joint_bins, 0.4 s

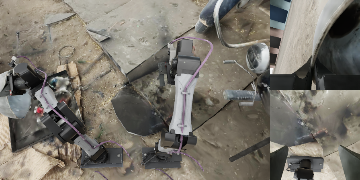R joints -11 86 109 -88 -5 -11, 274 -203 297, 43 1 -90, 3 -100 0, 87. L joints 42 102 78 15 -49 57, 254 592 292, -3 99 -10, 45 -7 -89, 3. Camera -111 -36 954, 48 1 -88, -3 -100 -2

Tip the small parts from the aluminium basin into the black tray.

128 128 128 128 128 128 255 132 129 137 111 132 119 0
